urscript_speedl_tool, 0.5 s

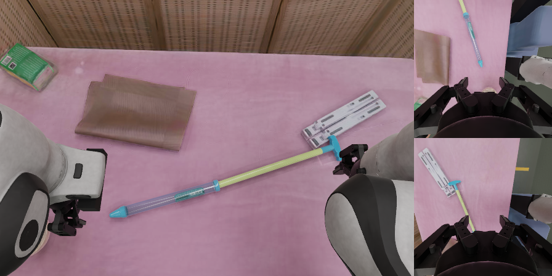R 273 588 122, 0 100 2, 2 2 -100, 77. L -227 602 111, 0 100 -3, 0 -3 -100, 79. Camera 863, 2 93 37, 100 -2 0

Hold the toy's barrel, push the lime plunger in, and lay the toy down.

speedl(in_tool([0.039, -0.157, 0.187, -0.01, 0.01, -0.32]), a=5) # right
rq_move(80) # right
speedl(in_tool([0.019, -0.016, 0.193, 0.02, -0.01, -0.32]), a=5) # left
rq_move(60) # left
